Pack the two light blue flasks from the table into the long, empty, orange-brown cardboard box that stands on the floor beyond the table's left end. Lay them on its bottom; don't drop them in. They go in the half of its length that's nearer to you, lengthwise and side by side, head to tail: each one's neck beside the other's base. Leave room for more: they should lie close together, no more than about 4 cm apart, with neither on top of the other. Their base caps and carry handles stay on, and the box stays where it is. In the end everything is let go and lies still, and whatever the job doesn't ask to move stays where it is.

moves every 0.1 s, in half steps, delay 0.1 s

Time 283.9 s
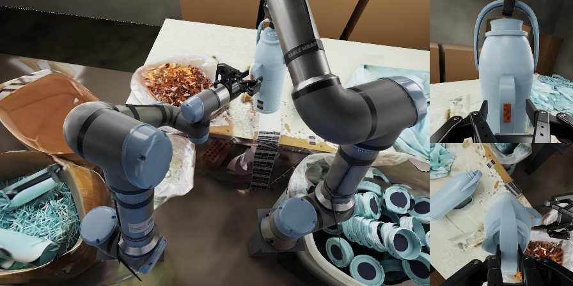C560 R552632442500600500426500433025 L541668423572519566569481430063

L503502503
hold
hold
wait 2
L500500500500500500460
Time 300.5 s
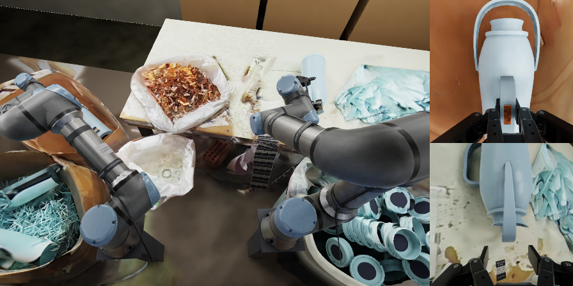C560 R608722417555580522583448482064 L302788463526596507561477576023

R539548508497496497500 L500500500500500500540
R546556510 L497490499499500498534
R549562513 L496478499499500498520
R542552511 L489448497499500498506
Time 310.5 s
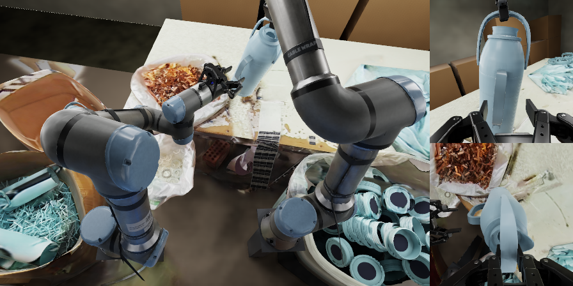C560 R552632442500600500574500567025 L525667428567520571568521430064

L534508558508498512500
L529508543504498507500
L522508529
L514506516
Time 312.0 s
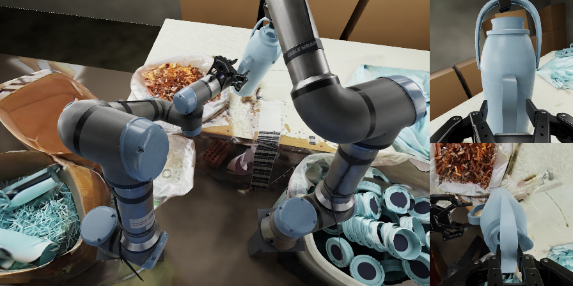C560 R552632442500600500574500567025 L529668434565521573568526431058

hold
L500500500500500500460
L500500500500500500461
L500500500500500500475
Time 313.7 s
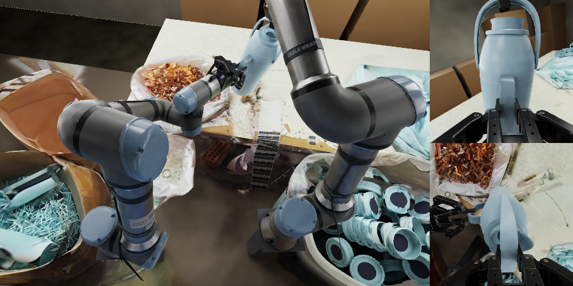C560 R552632442500600500574500567025 L529668434566521572568526431024

R499512511490504514490 L481498500487504513490
R497524518478508524490 L466496501477508525490
R496534525469512533490 L454496501469510533490
R490552528458514545490 L436492498458514544490
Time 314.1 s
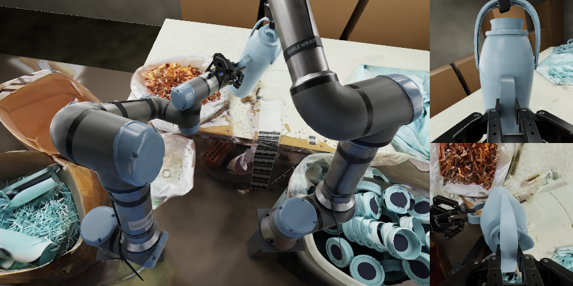C560 R552634444494600494575509566025 L527668434565530569564526428024

R485564530451518554490 L423490498450516552490
R477578527444520561490 L414488495444518559490
R472586524441522564490 L407484493440520562490
R463594516438522567490 L404482490437522565490
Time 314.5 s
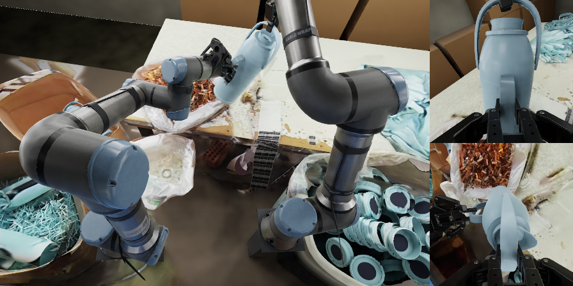C560 R550642447471592475574538555025 L518667434560558556554523419024

R457598510438522567490 L401478488435522566490
R448602500438522567490 L399476487435522566490
R441602492438522567490 L401474486435522566490
R441594486444520559490 L409478486442520559490
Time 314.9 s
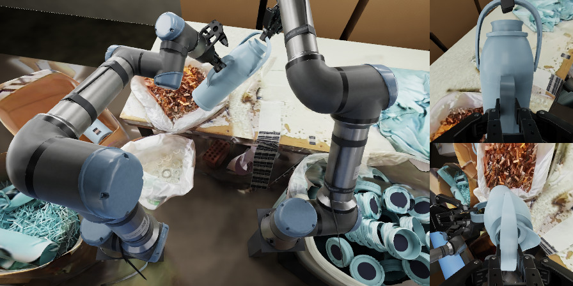C560 R544654447445571457563570535025 L507665434544583533542514410024

R442584483450518552490 L418482487448518553490
R453566486461514540490 L436486490459516543490
R463552489470512531490 L449490494469512533490
R477536493482508521490 L467494496480508521490
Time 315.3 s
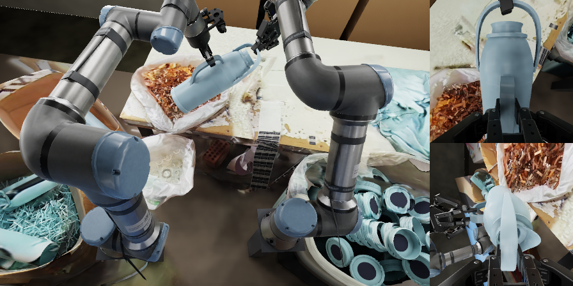C560 R537664445429549449548586516025 L497663433527596512533503406023

R488522496489506512490 L480498498487504513490
R493514498494502506490 L489500499494502506490
R497508499 L496502499
R500506500
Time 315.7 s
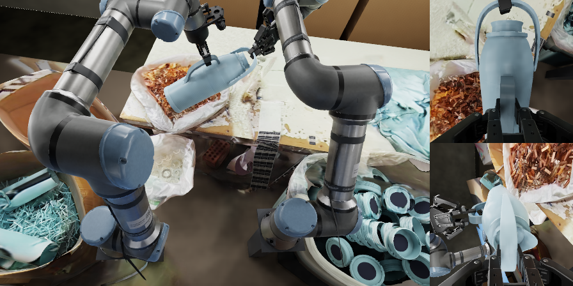C560 R536666445426543448544589511025 L495662432522597507531500405023

hold
hold
hold
hold
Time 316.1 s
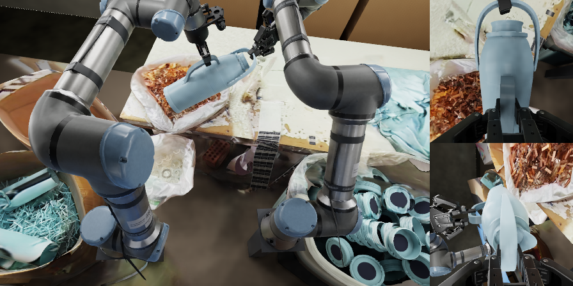C560 R536667445426542448544589510025 L495663432522597507531499405023

hold
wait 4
R500498500500500500539
R500498500500502500539 L498500501
R503496501500502500539 L494502500
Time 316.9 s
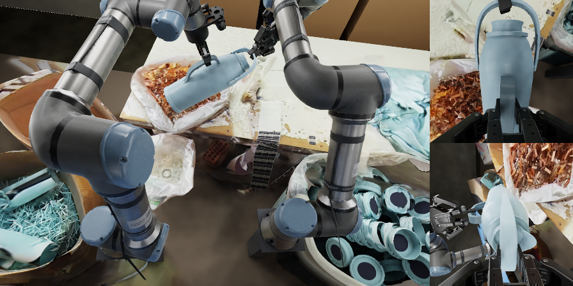C560 R536667445426542448544589510030 L495663432522597507531500405023

R504496501500500500539 L489502499500502500490
R514490498500500500529 L466508499501504502490
R523484494500500500514 L445510499503508503490
R539474491 L407518499504512505490
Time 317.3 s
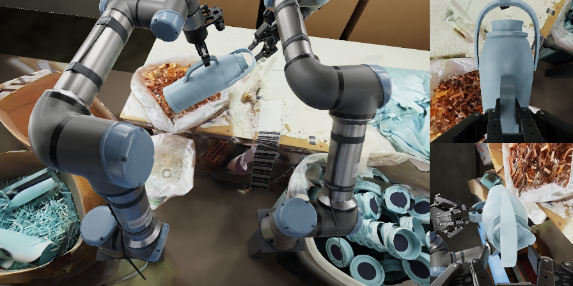C560 R538665444426542448544589510064 L492664432521597507530500405023

R551468487 L373524498506516506490
R558466485 L335532498507520508490
R560464484 L308538498508524510490
R550470486 L288542496508526510490
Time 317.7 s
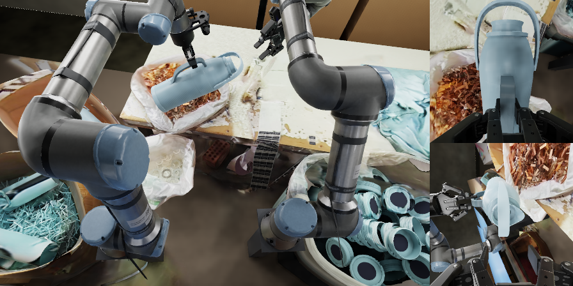C560 R543662443426543448544589510064 L477667432519598508524503403023

R542476488 L277546496508528512490
R527484493 L271548496510530511490
R515490495 L269548496510530511490
R508496497 L269548494510530511490
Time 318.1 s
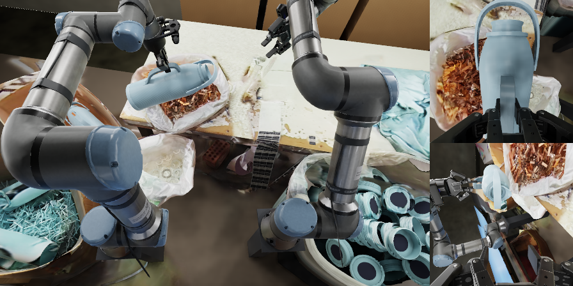C560 R548659442426543448544589510064 L450672433515598509512507401023

L269548494510530511490
L269548494510530511490
L267548495510530511490
L267548495510530511490
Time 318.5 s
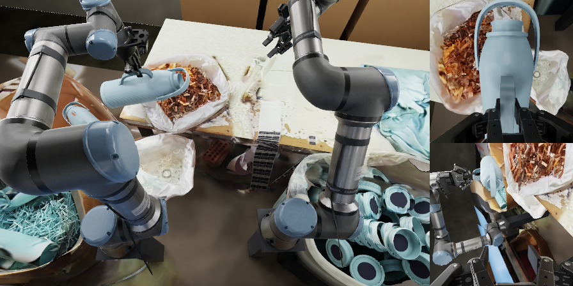C560 R549659441426542448544589510064 L422678432512599512499512401023

L267548495510528511490
L267548495508528512490
L267550495508528512490
L267552495508530510490
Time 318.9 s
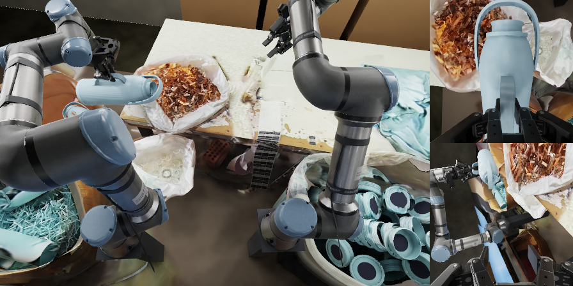C560 R549659441426542448544589510064 L394684432509599515486516402023

L267552497508530510490
L267552497509530510490
L267550497510530511490
L265548497510530511490
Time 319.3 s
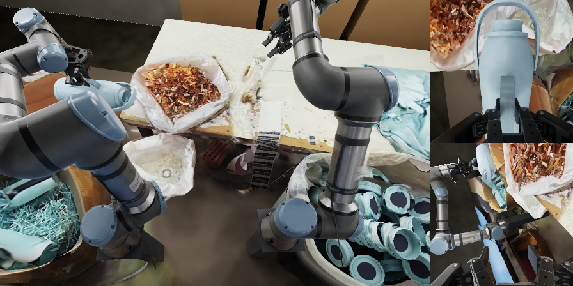C560 R549659442426542448544589510064 L366690432506598517474518405023

L265548497510530511490
L267548497510530511490
L268550499510528511490
L276562498510528511490
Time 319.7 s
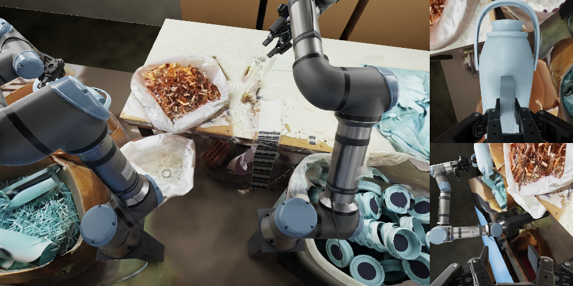C560 R549659442426542448544589510064 L338696432504598520461520410023

L282572498510528511490
L297596498509526510490
L310616498508524510490
L329642500507522508490
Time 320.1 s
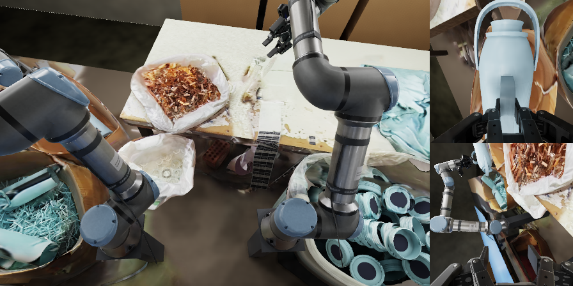C560 R549659442426542448544589510064 L310707432502597524449522417023

L346662498507520508490
L369676499506518506490
L388686499506516506490
L415688499504512505490
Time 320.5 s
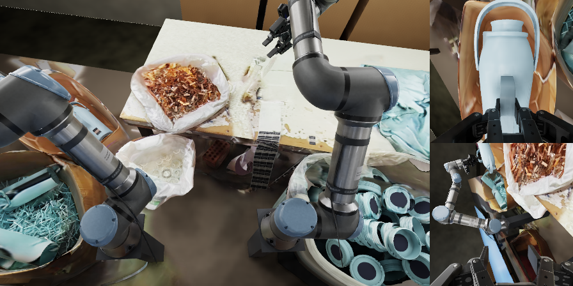C560 R549659442426542448544589510064 L294725432501597526443522421023

L437688500503510503490
L460670499503506501490
L478654499
L489622499
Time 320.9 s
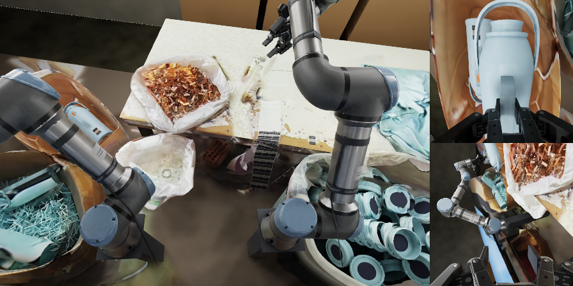C560 R549659442426542448544589510064 L287748432501596527440522423023

L496594499
L499562498
L500538500
L502522499
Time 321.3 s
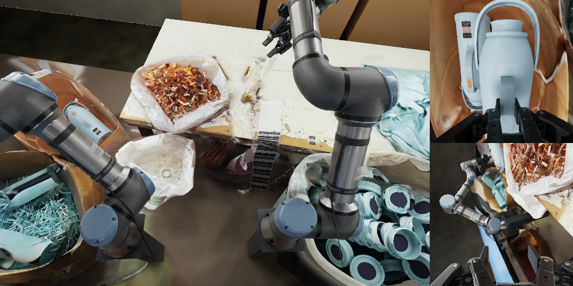C560 R549659442426542448544589510064 L286757432501596528440522424023

L502512499
L502506499
L502504499
hold
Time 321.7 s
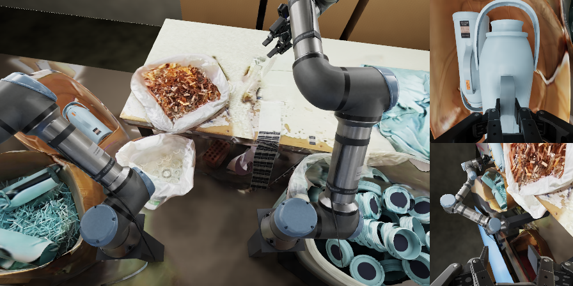C560 R549659442426542448544589510064 L287758432501596528440523424023

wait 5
L504508499
L506516500
L514538498500502500490
L522558497
L525582498
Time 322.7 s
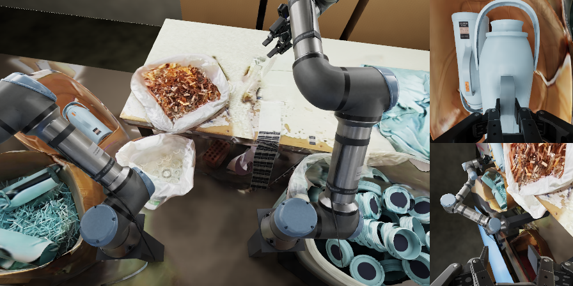C560 R549659442426542448544589510064 L288762431501596528439523424023

L525598498
L519608500
L513614500
L506608500
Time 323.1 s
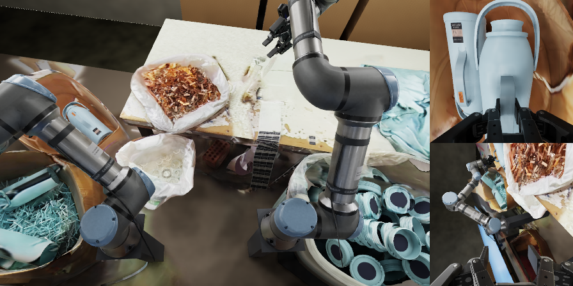C560 R549659442426542448544589510064 L290773431501596528439523424023

L504600501
L503580501
L501562502
L499542504
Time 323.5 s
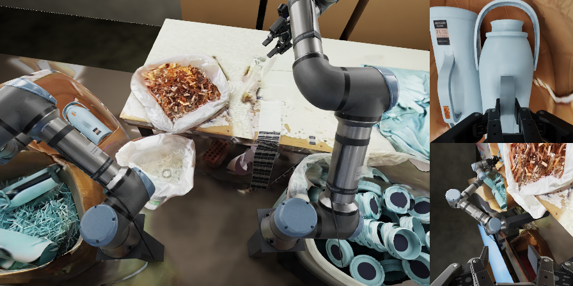C560 R549659442426542448544589510064 L291784431502596527439523424023

L499528504
L499516504
L499508503
L499504503
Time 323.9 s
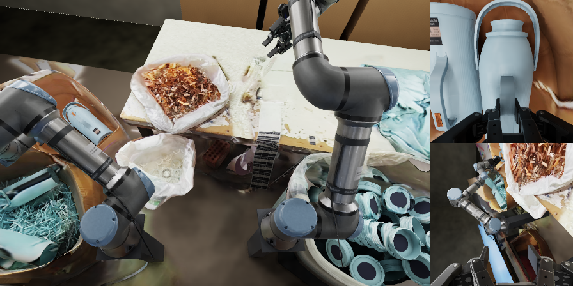C560 R549659442426542448544589510064 L291788431502596527439523424023

hold
hold
hold
hold
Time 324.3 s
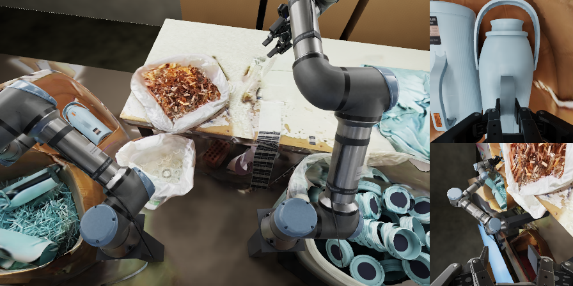C560 R549659442426542448544589510064 L290788431501596528439523424023

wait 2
L502500499498502501540
L502500499498502501540
L502498499498502501540
L501498497500500500540
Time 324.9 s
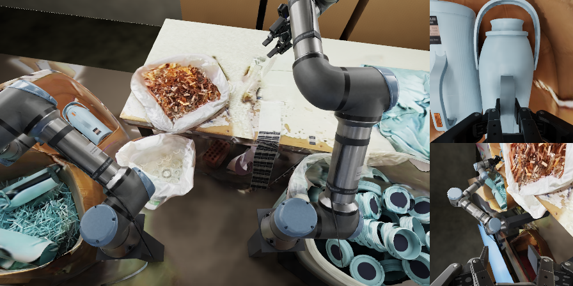C560 R549659442426542448544589510064 L291788431501596527438522424037

L499488496500500500534
L497476492500500500520
L498446486500500500506
L496418480
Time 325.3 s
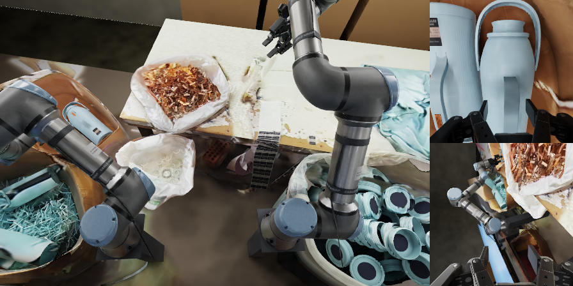C560 R549659442426542448544589510064 L291787431501596527438522425063

L498382480
L498354482
L498326486
L499308490
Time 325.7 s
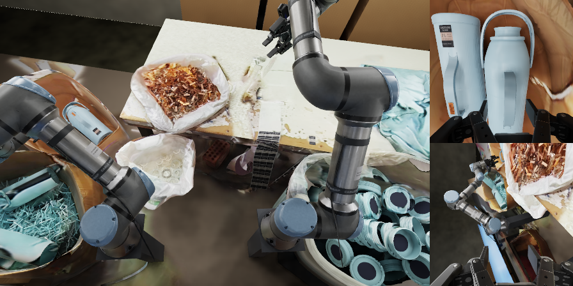C560 R549659442426542448544589510064 L291772429501596527438522425063

L498306494
L499310496
L497340499
L497370499
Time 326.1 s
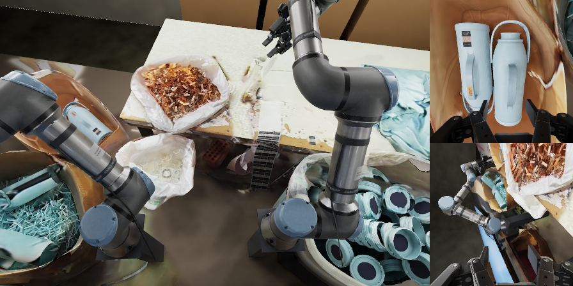C560 R549659442426542448544589510064 L291750428502596527438522424063

L497412499
L497444499
L497468499
L498482501
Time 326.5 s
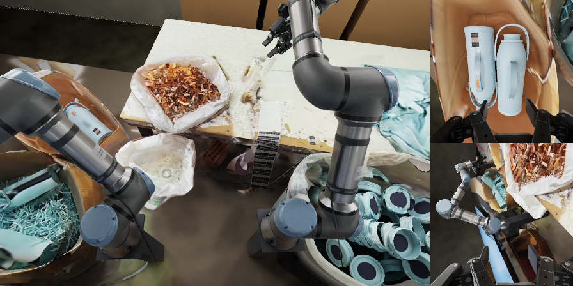C560 R549659442426542448544589510064 L291741428502596527438522424063

L496490501
L498496501
hold
L498504501
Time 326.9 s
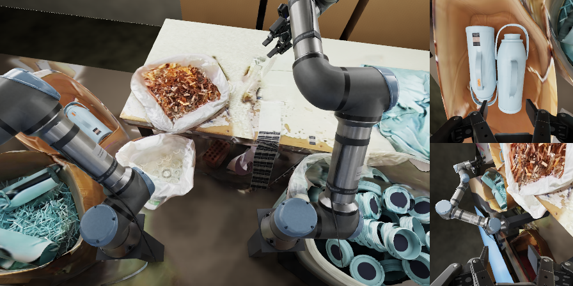C560 R549659442426542448544589510064 L290739428501596527438522425063

L500506500
L500506500
L500506500
L502506499
L502506499
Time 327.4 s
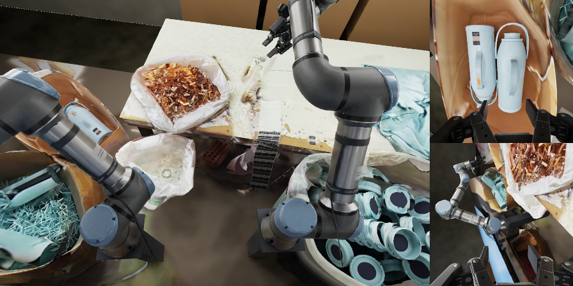C560 R549659442426542448544589510064 L290739428501596527438522424063

L502504499
hold
hold
hold
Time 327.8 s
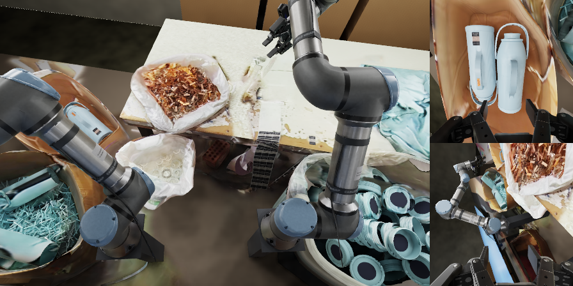C560 R549659442426542448544589510064 L290739428501596527438522424063

hold
hold
hold
hold
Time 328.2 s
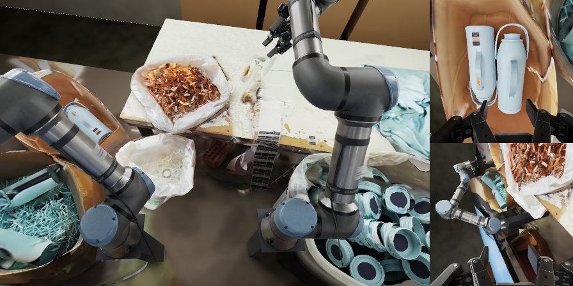C560 R549659442426542448544589510064 L290739428501596527438522424063

hold
hold
hold
hold
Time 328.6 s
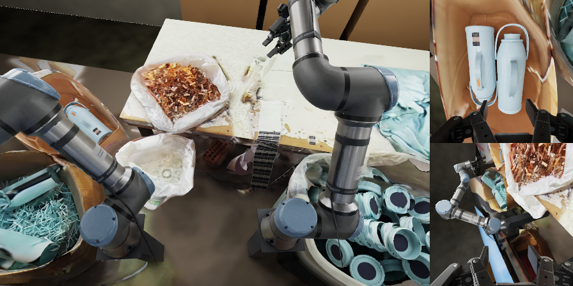C560 R549659442426542448544589510064 L290739428501596527438522424063

hold
hold
hold
hold
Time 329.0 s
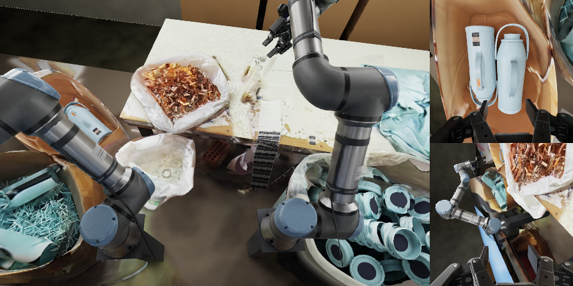C560 R549659442426542448544589510064 L290739428501596527438522424063

done
